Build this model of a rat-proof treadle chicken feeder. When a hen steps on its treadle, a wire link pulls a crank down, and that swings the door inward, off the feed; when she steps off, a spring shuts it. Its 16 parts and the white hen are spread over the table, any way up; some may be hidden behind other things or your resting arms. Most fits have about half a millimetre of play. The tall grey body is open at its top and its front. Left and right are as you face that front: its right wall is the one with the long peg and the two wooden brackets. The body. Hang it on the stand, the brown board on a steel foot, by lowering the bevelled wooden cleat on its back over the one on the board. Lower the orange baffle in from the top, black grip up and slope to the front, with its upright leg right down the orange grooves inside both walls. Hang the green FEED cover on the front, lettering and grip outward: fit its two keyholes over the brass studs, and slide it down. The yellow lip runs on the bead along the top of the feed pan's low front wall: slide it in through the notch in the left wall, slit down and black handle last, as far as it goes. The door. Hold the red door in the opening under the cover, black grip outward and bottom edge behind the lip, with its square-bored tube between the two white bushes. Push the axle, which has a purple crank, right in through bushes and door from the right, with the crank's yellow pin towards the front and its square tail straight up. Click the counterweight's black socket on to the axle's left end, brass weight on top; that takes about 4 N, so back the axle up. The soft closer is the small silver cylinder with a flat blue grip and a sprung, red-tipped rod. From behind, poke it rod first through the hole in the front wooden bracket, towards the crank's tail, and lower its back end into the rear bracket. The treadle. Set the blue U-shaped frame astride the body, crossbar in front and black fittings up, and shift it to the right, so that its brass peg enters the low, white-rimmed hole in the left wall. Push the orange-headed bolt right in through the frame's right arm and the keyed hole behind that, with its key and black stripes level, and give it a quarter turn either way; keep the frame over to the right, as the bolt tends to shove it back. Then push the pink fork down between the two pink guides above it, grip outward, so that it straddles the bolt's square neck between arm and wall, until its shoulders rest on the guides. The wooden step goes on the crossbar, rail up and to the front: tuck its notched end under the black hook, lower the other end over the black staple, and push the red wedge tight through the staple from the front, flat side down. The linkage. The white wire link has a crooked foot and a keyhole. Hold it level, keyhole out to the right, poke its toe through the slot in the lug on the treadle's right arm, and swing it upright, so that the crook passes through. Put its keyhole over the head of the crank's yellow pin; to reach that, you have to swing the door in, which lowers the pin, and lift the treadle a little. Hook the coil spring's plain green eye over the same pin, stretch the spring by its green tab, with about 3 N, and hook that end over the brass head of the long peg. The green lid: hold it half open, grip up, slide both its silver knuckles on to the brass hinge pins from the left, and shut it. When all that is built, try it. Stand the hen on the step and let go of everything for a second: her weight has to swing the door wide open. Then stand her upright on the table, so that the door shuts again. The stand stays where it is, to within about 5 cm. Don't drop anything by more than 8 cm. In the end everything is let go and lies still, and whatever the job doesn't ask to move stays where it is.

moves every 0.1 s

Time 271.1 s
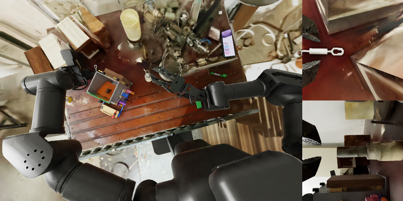C589 R498628290415512552448496415025e638607260 L401675302494592538598499518040e429577212

L500505502
L500502501
hold
hold
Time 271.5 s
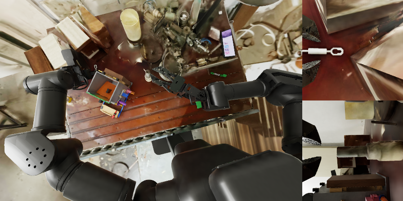C589 R498628290415512552448496415025e638607260 L401676303494592538598499518040e429577212

L500501500500501501461
L500501500500501501461
L500500500500500500471
L501500499500500499490
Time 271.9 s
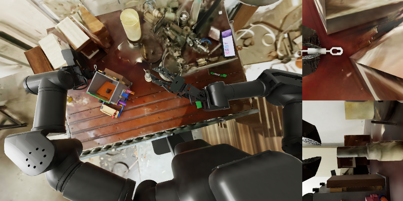C589 R498628290415512552448496415025e638607260 L401675303494592538598499518011e429577212

L501500499500500500490
L500500499500500500490
hold
hold
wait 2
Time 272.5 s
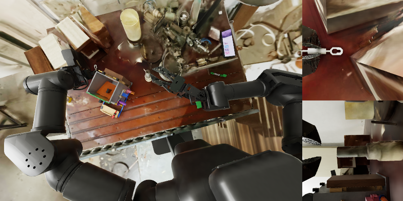C589 R498628290415512552448496415025e638607260 L401675303494592538598499518011e429577211

R504495503494503503524 L500491500
R508490506488505506524 L500481500
R511484508482508511518 L503460499503506501490
R512482509479511513507 L507444496506511501490
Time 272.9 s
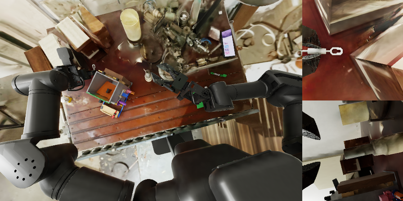C589 R501624293419515557442473423047e639607258 L402666300496592539599500512011e426573207

R511482508477511514500 L513438497509516502490
R509482507477511514500 L519440499510520502490
R508483508477511514500 L532442504511524502490
R507483507477510514500 L539444508513526503490e493498468
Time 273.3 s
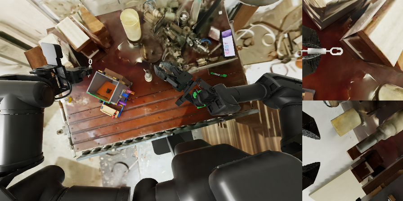C589 R505617297426521564439439449048e639611256 L410643300506586551598503482011e422567192

R510483509478510514500 L550452515513527503490e495502478
R511483509478511515500 L556461519513527503490
R513486510477511514500e493514492 L562471521512526503490
R514487510477510514500 L562476521511524503490
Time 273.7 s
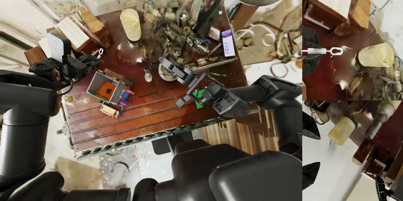C589 R510612302432529567448417483048e637615254 L433628308524577560585514449011e421567188

R518487513477511515500 L564480523510524503490
R520488513477511514500 L566484523510523503490
R522489513477511514500 L566489520509522502490e505509521
R523490513478512515500 L567493517508522502490e506512523
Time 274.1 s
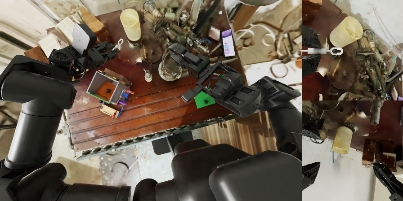C589 R519608308436540566465409521048e635617253 L458621318540569560563526427011e422568195

R525493513478512514500 L570494516509522502490
R525496512477511514500 L570495514509522502490
R525497511478511515500 L570495511509522502490
R525499509478511515500 L569497509509522502490
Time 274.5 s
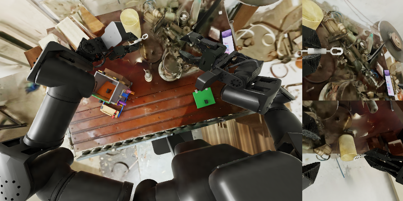C589 R530607313438549561489417555048e633620251 L486618324556563554537539416011e426571207

R523504505477511514500 L570500505510524502490e516518531
R520506503477511514500 L569502503510525503490e519522532
R512507500482509512500e485512494 L564505499511526502490
R508507499487507509500e486510495 L559506497512527502490
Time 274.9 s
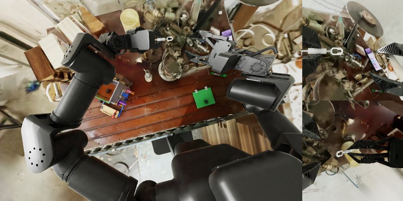C589 R537610314437555555511437577048e629624249 L513619325571559540502555416011e433578219

R503505498493503504500 L538508497508520502490
L523508497505514501490
L508505500503507500490
L503503500
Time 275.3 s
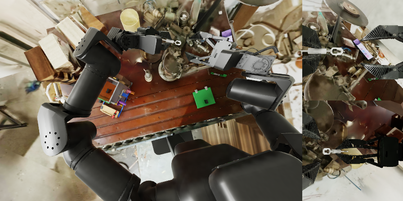C589 R538611313437556553514440579048e628625248 L521621324576557531487560421011e438581225

hold
hold
hold
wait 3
R493506506500500501479
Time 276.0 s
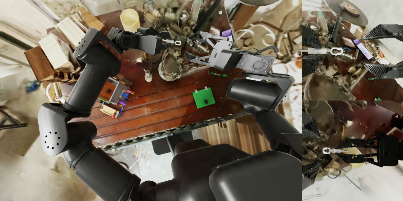C589 R537611314437556554514440579046e627625248 L522621324576557531487560421011e439581225

R487512511500500501479
R486516511500500500484
R487515511500499500493
R487513509
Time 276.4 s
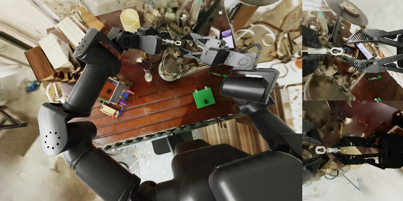C589 R532616319436555554514439578029e623628247 L522621324576557531487560421011e439581225

R491511508
R493507505
R494506503
R496503501
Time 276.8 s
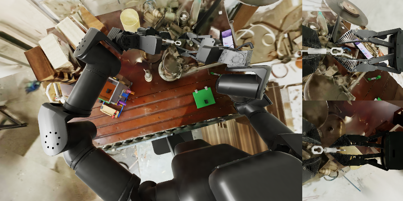C589 R529619321436556554514440579028e621628246 L522621324576557531487560421011e439581225

R498501500
hold
hold
R499500499500500500472
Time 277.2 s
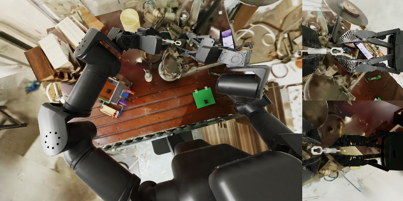C589 R529619321436556554514440579024e621629246 L522621324576557531487560421011e439581225

R499500499500500500472
R500500500500500500481
R500499500500500500484
R500499500500500500484
R500500500501500500484
hold
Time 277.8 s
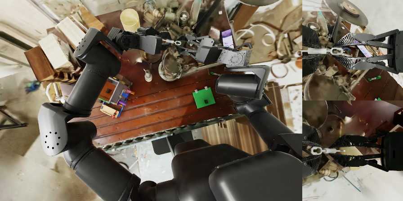C589 R529619321437556554514440579017e621629246 L522621324576557531487560421011e439581225

hold
hold
hold
L500500500500500500514
L500500500500500500511
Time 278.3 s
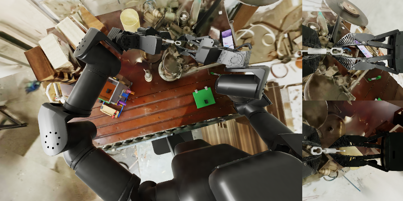C589 R529619321436555554514439578017e621629246 L522621324576557531487560421015e439581225

L500500500500500500509
hold
hold
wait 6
L494496498
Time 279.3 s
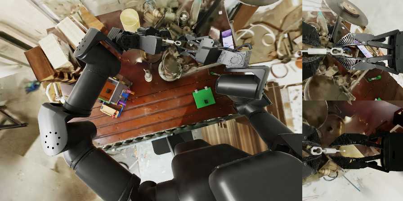C589 R529619321436555554514439578017e621629246 L522621324576557531487560421021e438581225

L489492496
L481486494
L478481493
L480483495
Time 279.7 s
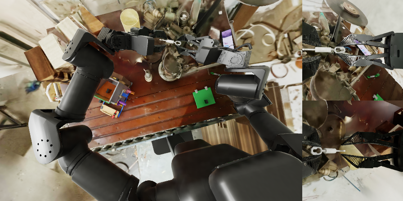C589 R529619321436555554514439578017e621629246 L515617321576557530487560421021e435579221

L485487497
L493493498
L497496500
L499498501
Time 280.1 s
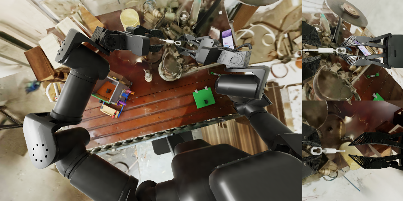C589 R529619321436555554514439578017e621629246 L513615320576557531487560421021e434578220

L498498501
L498498501
L499498501
L499498501
L499498501
L499498501
L499498501
L499498501
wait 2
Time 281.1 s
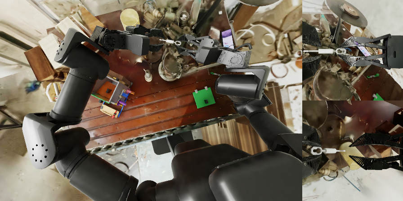C589 R529619321436555554514439578017e621629245 L513614320576557531487560421021e434578220

hold
hold
R500500502506502503490 L503493504506498502530
R501500504513503506490 L507486509513496503530
R500504502517504508490 L512478510521494504522
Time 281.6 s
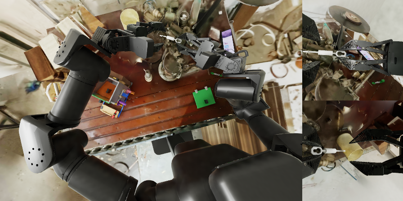C589 R529617324436542564521429567017e623633238 L514610324572555542489570429045e432577217

R501506503518505509490 L512476511526492505508
R501507502516504510490 L511476506527493506500
R503506505515504510490 L508478504527493506500
R504504509514504511490 L507482502527492506500e494512486
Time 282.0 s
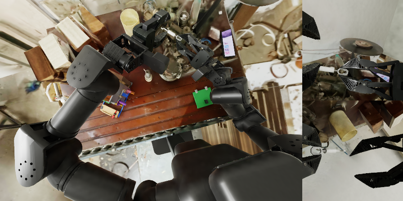C589 R529615326436513576537418545017e626638222 L516599329560537571488592462049e429576211

R503502511514504511490 L508486500526492506500e497517490
R504498517514504513490 L512487499526493505500
R504494520514503515490 L512487501527493505500
R507490526512502516490 L516488503526493505500
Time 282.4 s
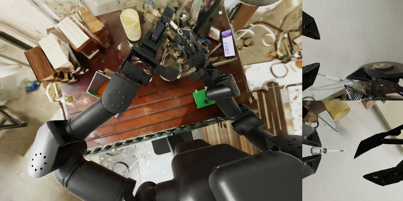C589 R531612333440483578556421525017e626639218 L517590332547509588481598500049e430583211

R507486529510500517490 L518487506525493505500
R510480533508499517490 L517488507520494504500
R512479535506498517490e493491535 L513493508514496503500e517518517
R517476539502495518490e496488539 L507498505507498501500e510512508
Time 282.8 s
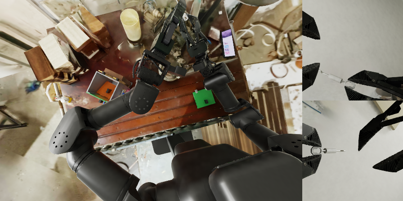C589 R535606345445461574574436521017e622638228 L522584335539487591474593525049e435589218

R519477541498491516490 L503503501
R524479537493490514490 L502501499
R526482531489490512490 L502502499
R524486519485490509490 L502502499
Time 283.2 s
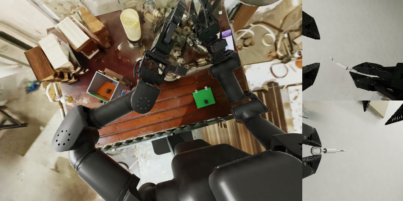C589 R543600358442461571580457541017e623633238 L522584336539486591474593525049e436590219

R521488510483490506490 L502502499
R513489497484494503490 L502502499
R507492490486497500490 L502502499
R496491482488499499490 L502502499
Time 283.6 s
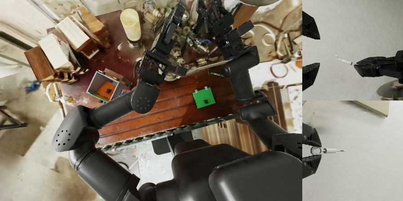C589 R548598358438477575578471556017e630632237 L523584335539486591475593525049e436590219

R493490481489502497490 L502501499
R487487477492503497490
R485484477494504496490
R480484476494504496490
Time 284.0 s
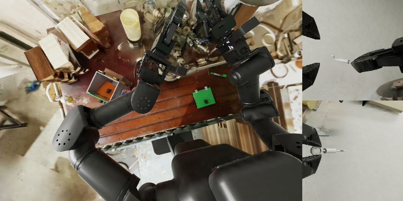C589 R544595351442492581580474554017e631631236 L523584335539486591475593525049e436590219

R477480476496504496490
R474477476498505496490
R473477477498505495490e467500520
R476478481499503497490
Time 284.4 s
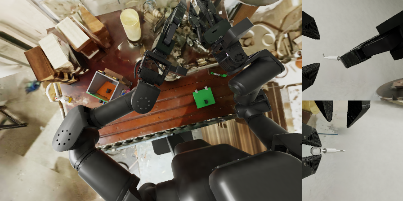C589 R536590342449502586582470549017e623631241 L523584335539486591475593525049e436590219

R481479485501502499490
R490488492
R494492497
R499496500
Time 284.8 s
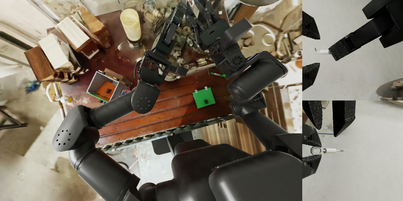C589 R533587339450501587582469548017e618631244 L523584335539486591475593525049e436590219

R499498500
R499498500
R499498500
R499498500
R499498500
R499498500
R499498500
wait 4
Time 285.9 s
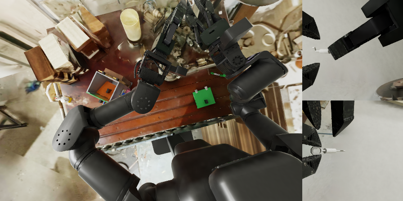C589 R532586339450501587582469548017e618631244 L523584335539486591475593525049e437590220

L503499509499500500474
L507497519499500500474
L507493523500500500480
L506492522501500499492
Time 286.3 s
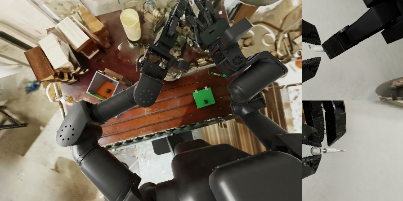C589 R532586339450501587582469548017e618631244 L526584342539488591475594524026e440590224

L505493518
L505494515
L504494511
L502495508
